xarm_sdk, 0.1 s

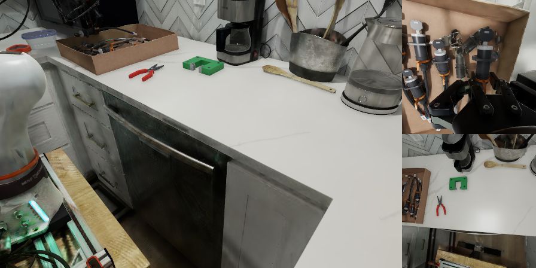R 482 632 111, -2 24 -97, -16 96 24, 32. Camera 37 -607 392, 54 61 -58, 75 -67 -2
arm.set_servo_cartesian([482.5, 632.3, 110.8, 166.2, 1.1, -170.9])
arm.set_gripper_position(320)

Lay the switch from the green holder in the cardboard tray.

arm.set_servo_cartesian([489.9, 638.2, 78.8, 167.0, 1.8, -167.8])
arm.set_gripper_position(0)
